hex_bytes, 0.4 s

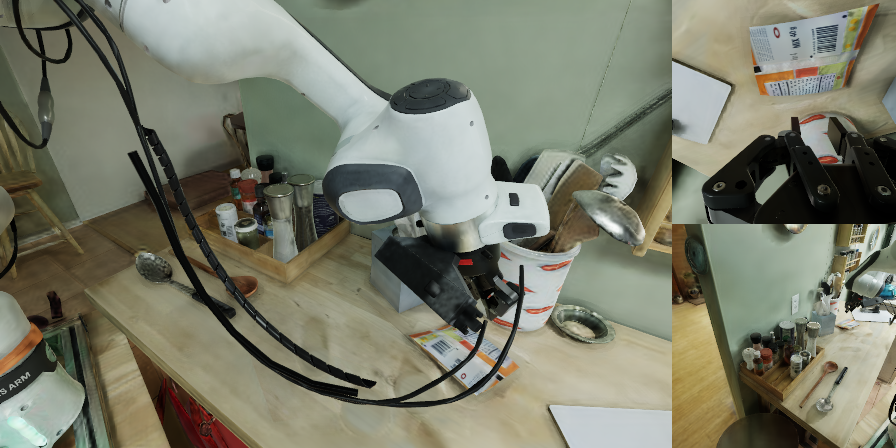R 215 358 372, 39 91 16, -43 2 90, 35. Camera 478, -1 50 87, 100 2 0

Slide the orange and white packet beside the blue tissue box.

7EA7C68A77FA7FC7F69B9
